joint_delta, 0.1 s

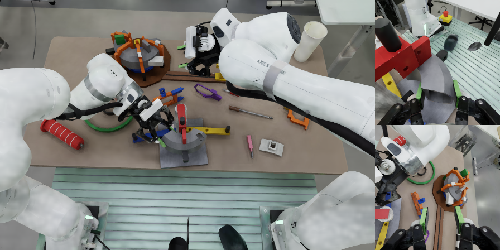R joints 43 -21 0 -134 49 151 -100, 415 18 326, 26 73 -63, 87 10 48, 44. L joints -23 -7 -3 -145 -62 104 142, 242 57 112, -55 -67 -50, -78 63 0, 51. Camera -150 0 1036, 44 0 -90, 2 -100 1

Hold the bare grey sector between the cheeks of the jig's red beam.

R500500500500500500500501 L503503503504507496501460
